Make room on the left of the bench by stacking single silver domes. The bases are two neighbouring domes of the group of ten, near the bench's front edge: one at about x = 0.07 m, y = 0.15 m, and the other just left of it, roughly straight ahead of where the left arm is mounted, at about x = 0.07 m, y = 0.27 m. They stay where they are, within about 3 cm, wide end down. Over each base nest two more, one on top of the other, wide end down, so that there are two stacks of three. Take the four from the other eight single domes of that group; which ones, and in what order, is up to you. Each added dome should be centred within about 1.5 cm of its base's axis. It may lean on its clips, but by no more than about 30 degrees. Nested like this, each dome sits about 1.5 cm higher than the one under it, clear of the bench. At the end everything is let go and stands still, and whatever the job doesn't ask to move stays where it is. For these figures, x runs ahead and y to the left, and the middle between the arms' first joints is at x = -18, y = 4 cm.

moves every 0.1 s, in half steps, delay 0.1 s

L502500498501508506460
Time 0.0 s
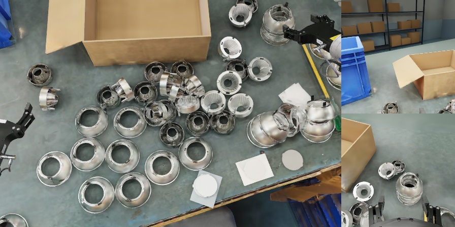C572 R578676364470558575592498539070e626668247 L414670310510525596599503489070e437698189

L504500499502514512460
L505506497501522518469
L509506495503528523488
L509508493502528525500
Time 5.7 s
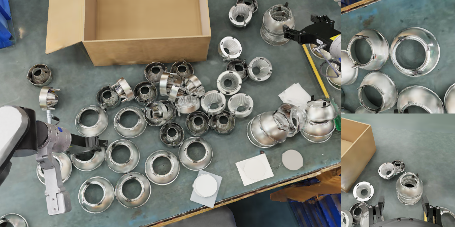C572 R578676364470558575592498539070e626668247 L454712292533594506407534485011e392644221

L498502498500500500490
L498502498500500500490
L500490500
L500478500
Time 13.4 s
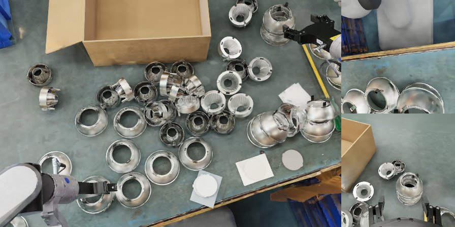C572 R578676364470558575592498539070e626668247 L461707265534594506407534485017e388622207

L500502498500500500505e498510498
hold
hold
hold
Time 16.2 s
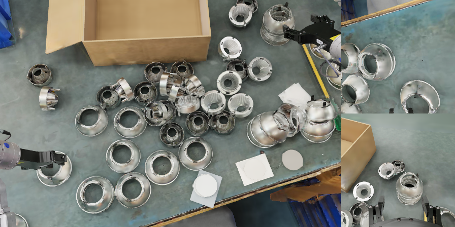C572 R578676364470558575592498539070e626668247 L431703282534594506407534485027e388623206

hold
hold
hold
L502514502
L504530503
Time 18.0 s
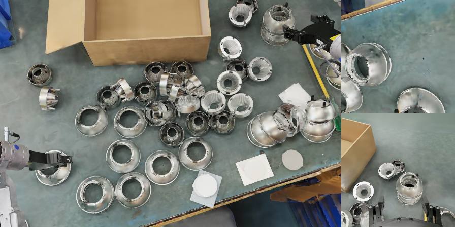C572 R578676364470558575592498539070e626668247 L432711282534594505407534485009e388624209

L502414500
L508422499
L513442496
L511470496
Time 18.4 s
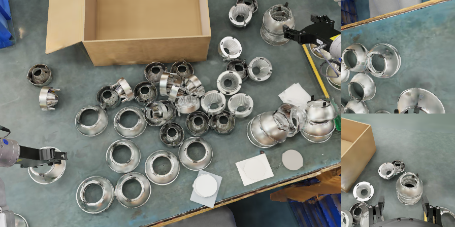C572 R578676364470558575592498539070e626668247 L434697282534594505407534485009e388621206

L502490500
hold
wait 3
L513498492
L529498484
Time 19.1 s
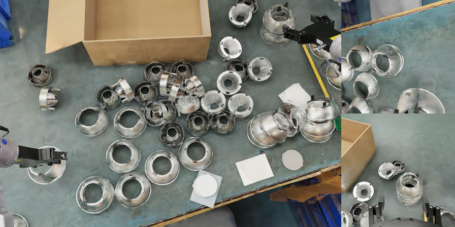C572 R578676364470558575592498539070e626668247 L435694281534594506407534485009e388621205

L547498473
L558498464
L553496468
L553498468
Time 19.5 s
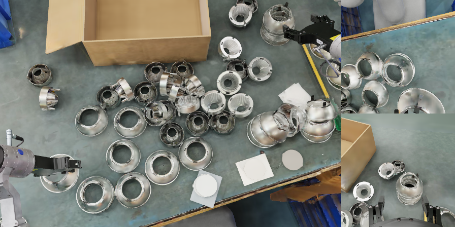C572 R578676364470558575592498539070e626668247 L444694276534594506407534485009e388621203

L558500464
L556500462
L547510469
L538518477
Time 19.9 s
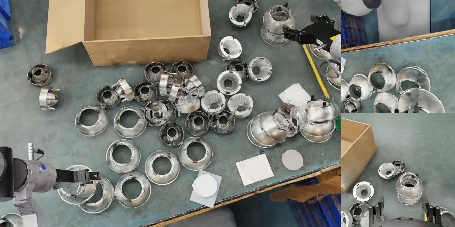C572 R578676364470558575592498539070e626668247 L455694269534594506407534485009e388621203

L532520478
L525516482
L518514487
L509514493
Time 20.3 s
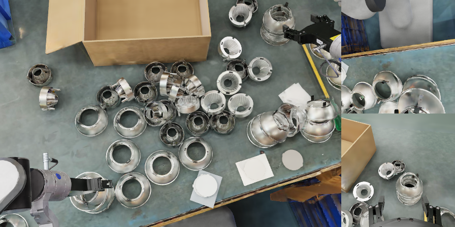C572 R578676364470558575592498539070e626668247 L461697266534594506407534485009e388621204

L505516497
L502516498
L502514498
L500514498
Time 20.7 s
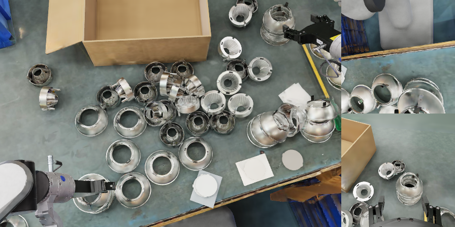C572 R578676364470558575592498539070e626668247 L461700265534594506407534485009e388621205

L500514500
L500510500
L500506500500500500519
L500504500500500500519
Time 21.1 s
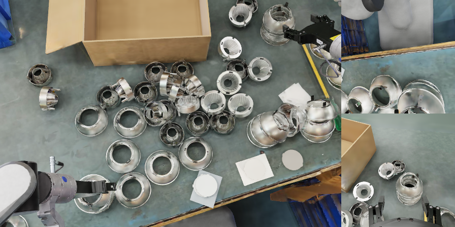C572 R578676364470558575592498539070e626668247 L462702265534594506407534485010e388622205

L500502500498500500516
L500502500498500500505
hold
hold
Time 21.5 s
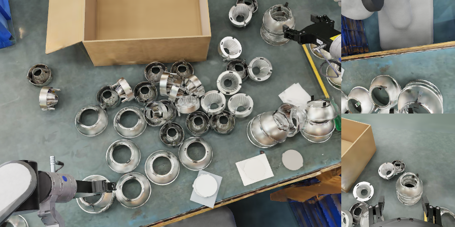C572 R578676364470558575592498539070e626668247 L462703265534594505407534485027e388622206

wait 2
L498478500
L496456499
L510446530
L524450554
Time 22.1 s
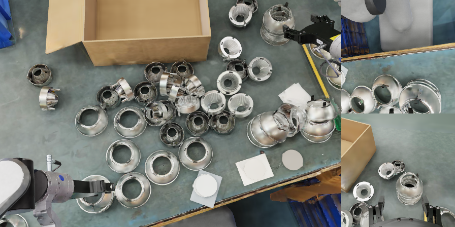C572 R578676364470558575592498539070e626668247 L462698265534594504407535484027e388620206

L533474566
L537496566
L534504554
L531514547e523500562
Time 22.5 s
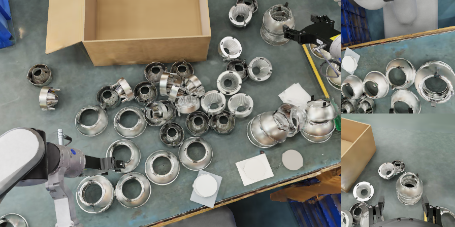C572 R578676364470558575592498539070e626668247 L468693277534594505407534485027e392614219

L528522545e520510556
L525526536
L520520529
L515520520
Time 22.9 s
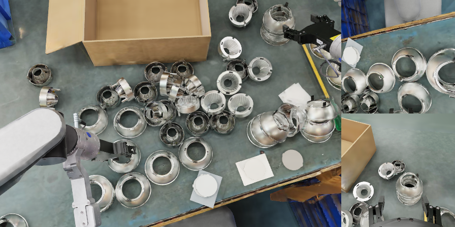C572 R578676364470558575592498539070e626668247 L473697286534594505407534485027e396615230

L510518516
L506516511
L505514509
L505512507
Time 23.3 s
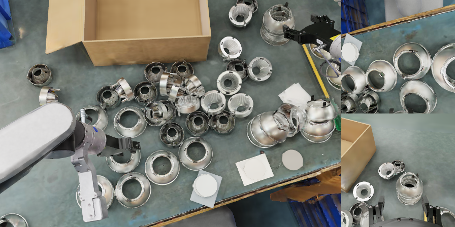C572 R578676364470558575592498539070e626668247 L475701289534594505407534485027e398616234

L505510507
L505510507
L503512507
L501508504
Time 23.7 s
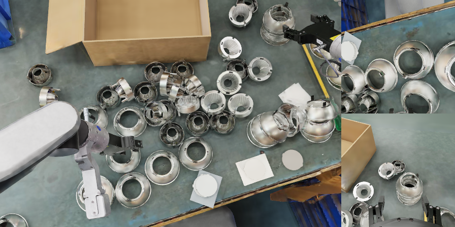C572 R578676364470558575592498539070e626668247 L476703290534594505407534485027e399616236

L502504502
hold
hold
hold
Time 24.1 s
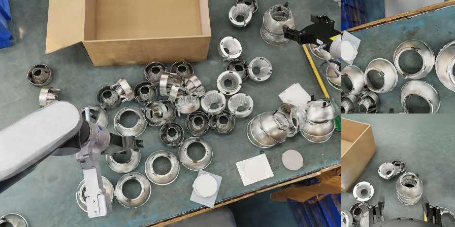C572 R578676364470558575592498539070e626668247 L476704290534594505407534485027e400617237

hold
L502514502
L504530503
L502538498
L503538496
L502528498
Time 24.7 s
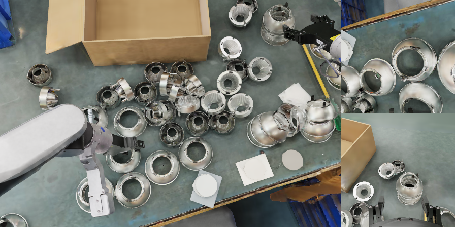C572 R578676364470558575592498539070e626668247 L477709291534594506407534485027e400619238

L502518498
L502508500500500500472
L498504500500500502472
L500500500500500500483
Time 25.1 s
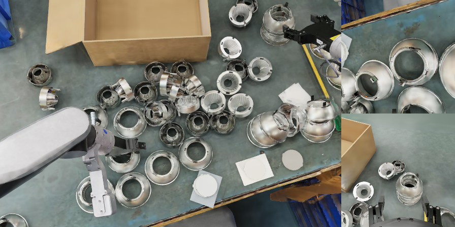C572 R578676364470558575592498539070e626668247 L477712291534594505407534485013e401620239

L500500500500500500493
L498500500500498500493
L498500500500498500493
L498488498
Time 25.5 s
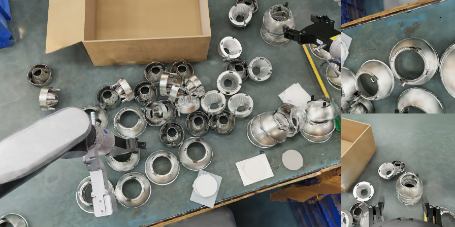C572 R578676364470558575592498539070e626668247 L477712291534594506407534485008e401620239

L500476498
L500450500
L502428498
L505434495
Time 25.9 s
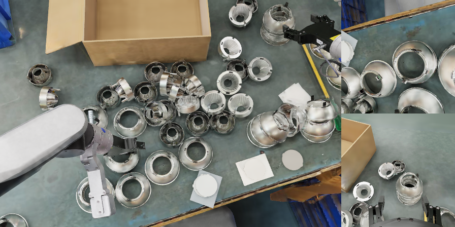C572 R578676364470558575592498539070e626668247 L477706290534594504407534484008e400618238

L505452491e491496482
L503476492e492506489
L502492498
hold
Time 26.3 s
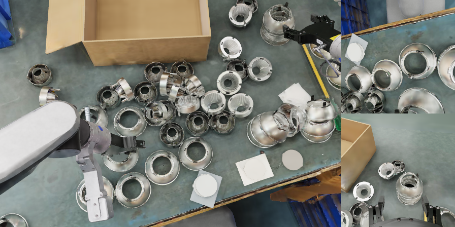C572 R578676364470558575592498539070e626668247 L478698289534594506407534485008e399616235

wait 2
L506494485
L511492467
L520490450
L524492437
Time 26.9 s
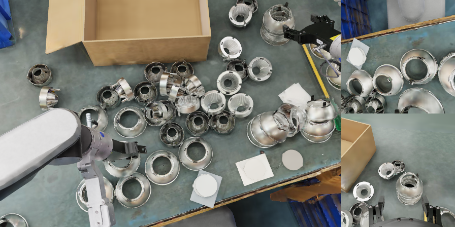C572 R578676364470558575592498539070e626668247 L480697284534594505407534484008e398616233

L524494437
L518510448
L514524460
L513528466e496524499
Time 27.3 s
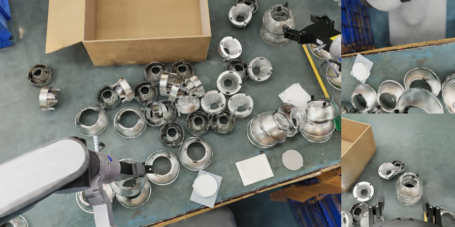C572 R578676364470558575592498539070e626668247 L484698273534594506407534484008e396616230

L510522473e496522501
L507516481
L503516490
L501516496
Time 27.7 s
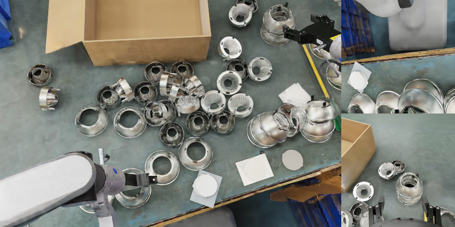C572 R578676364470558575592498539070e626668247 L485702269534594506407534485008e395619230

L498516498
L498514498
L498514500
L498514500
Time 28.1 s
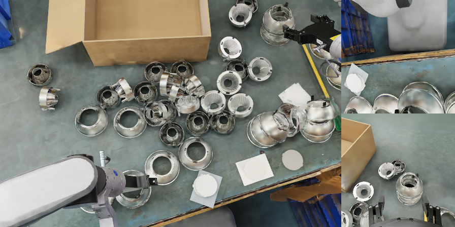C572 R578676364470558575592498539070e626668247 L485705268534594506407534485008e395621230

L498512500
L500508500500500500521
L500504502500500500521
L500502502500500500517
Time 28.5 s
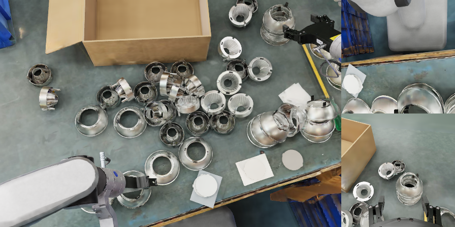C572 R578676364470558575592498539070e626668247 L485707268534594506407534485017e395621230

hold
hold
hold
L498478500
L496454499
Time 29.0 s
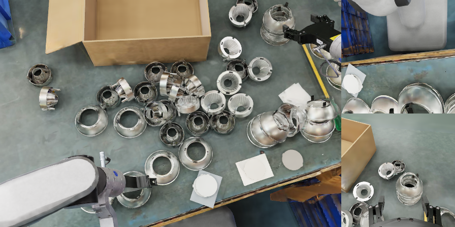C572 R578676364470558575592498539070e626668247 L485706268534594505407534485027e395621231

L517448521
L539458538
L535474534
L535494534
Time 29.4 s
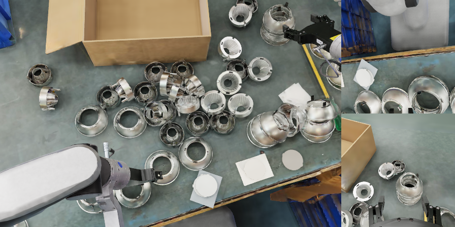C572 R578676364470558575592498539070e626668247 L489698271534594505407534484027e398618234

L539506536
L542510533
L535508525e527516536
L518504513e513516520
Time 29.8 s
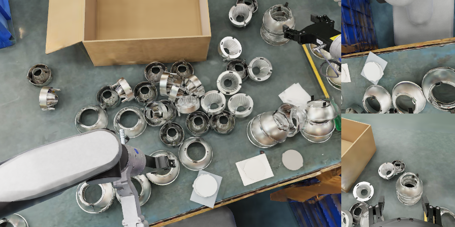C572 R578676364470558575592498539070e626668247 L496699278534594506407534485027e404617242

L513508508
L513512510
L515512510
L511512510
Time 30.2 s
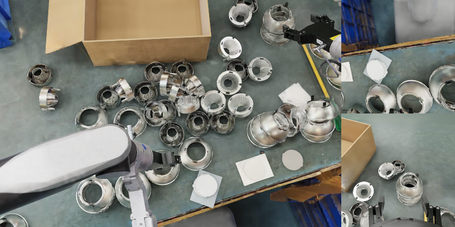C572 R578676364470558575592498539070e626668247 L499701280534594506407534485027e407619246

L507510507
L507508505
L507508507
L507508507
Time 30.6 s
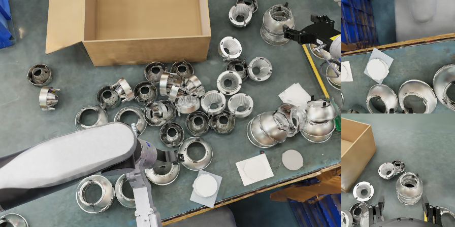C572 R578676364470558575592498539070e626668247 L501702282534594506407534485027e408620248

L505508505
L504504503
hold
hold
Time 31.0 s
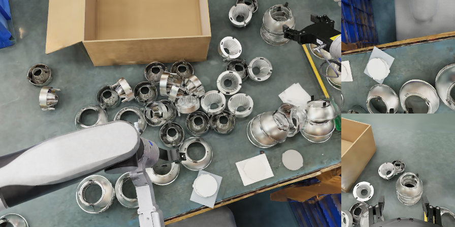C572 R578676364470558575592498539070e626668247 L502704282534594505407534485027e409621249

hold
L504514503
L506528503
L506536499
L506536499
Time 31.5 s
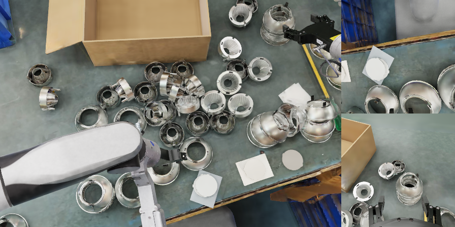C572 R578676364470558575592498539070e626668247 L503707283534594506407534485027e410622250

L504526499
L502516500
L500508500500500500473
L500504500500500500473
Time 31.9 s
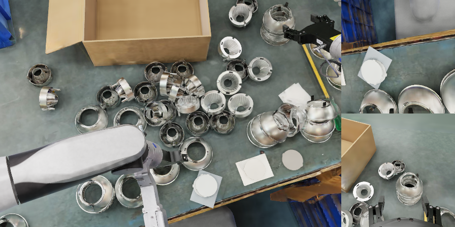C572 R578676364470558575592498539070e626668247 L503712283534594506407534485022e411624252

L500500500500500500483
L502500500500500500491
L502500500500500500491
L500500500500500500491
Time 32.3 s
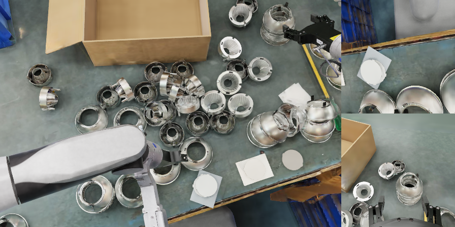C572 R578676364470558575592498539070e626668247 L503712283533594506407534485009e411624252

L502486502
L503472505
L503438505
L500412502
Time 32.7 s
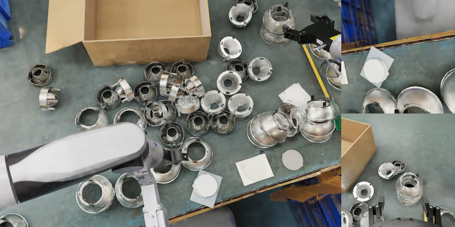C572 R578676364470558575592498539070e626668247 L504708283533594505407534484009e411623251

L492418499e483476479
L487440494e479486477
L491470493
L496488499
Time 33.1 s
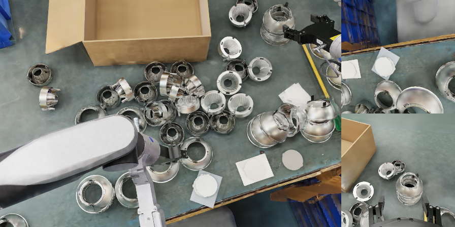C572 R578676364470558575592498539070e626668247 L502695282534594505407534484009e409618248

hold
hold
L487496490
L475494478
L459494465
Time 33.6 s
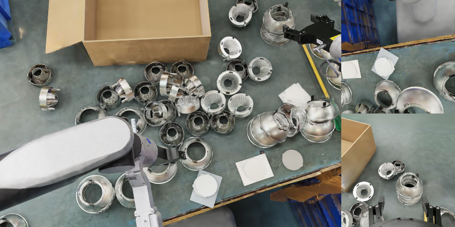C572 R578676364470558575592498539070e626668247 L501694281534594505407534485009e407618246

L446496455
L448496458
L459510465
L467522475
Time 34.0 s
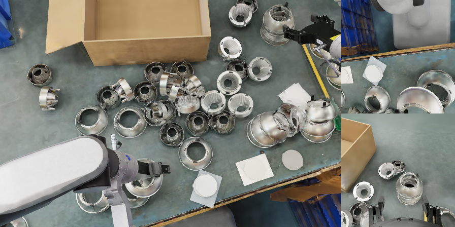C572 R578676364470558575592498539070e626668247 L491693273533594506407534485009e399618236

L475526476
L479522479
L484516483
L491516491
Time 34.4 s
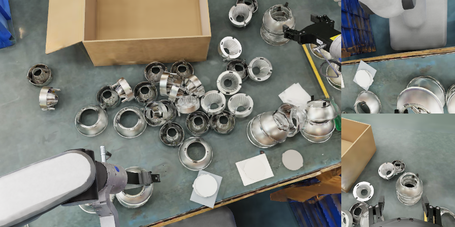C572 R578676364470558575592498539070e626668247 L486697269533594506407534485009e395621230

L497516495
L499516496
L498514498
L498514498
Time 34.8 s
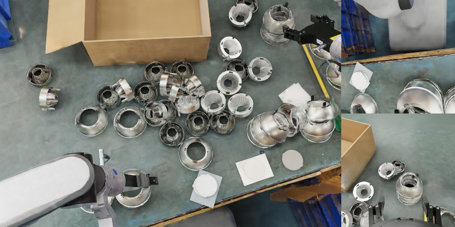C572 R578676364470558575592498539070e626668247 L485700268533594506407534485009e395622229

L498514500
L498512500
L500508500500500500520
L500504500500500500520
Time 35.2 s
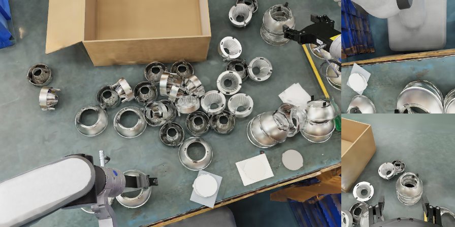C572 R578676364470558575592498539070e626668247 L485702268533594506407534485010e394623229

L500502500500500500517
hold
hold
hold
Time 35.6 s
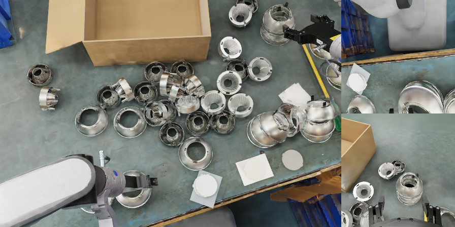C572 R578676364470558575592498539070e626668247 L485702268533594506407534485027e394623229

hold
L500486500
L500472500
L494444511
L487422518
L476420541
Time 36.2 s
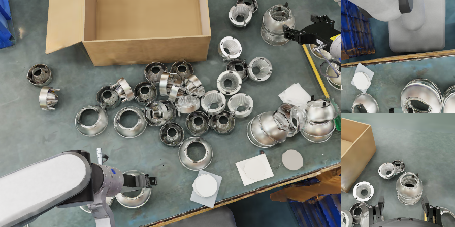C572 R578676364470558575592498539070e626668247 L485695268534594504407534485027e394620228

L466426553
L471446546
L481464533
L490482515
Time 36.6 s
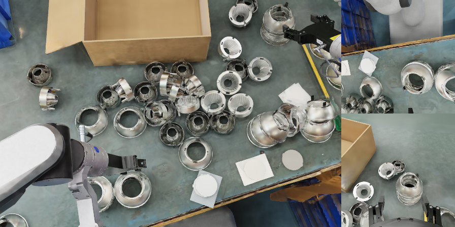C572 R578676364470558575592498539070e626668247 L479683276534594505407534485027e394616226

L497492506e502486498
Le502488498
hold
hold
